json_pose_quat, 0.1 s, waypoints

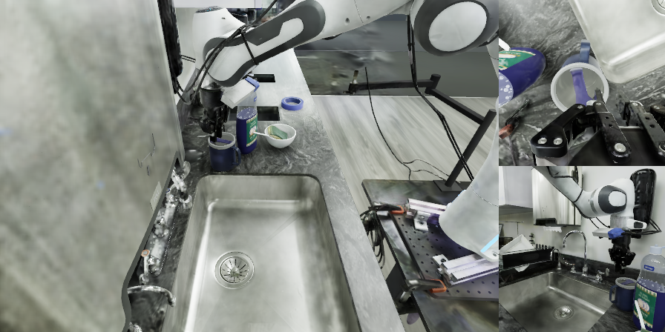R 705 -231 290, 3 -3 -100, 46 89 -1, 23. Camera 583 483 736, 2 -78 -62, -100 -3 0
{"arm": {"position": [0.705, -0.231, 0.290], "rotation": [0.020, 0.235, 0.972, -0.011], "gripper": 0.023}}

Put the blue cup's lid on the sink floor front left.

{"arm": {"position": [0.709, -0.231, 0.270], "rotation": [0.033, 0.212, 0.977, -0.006], "gripper": 0.024}}
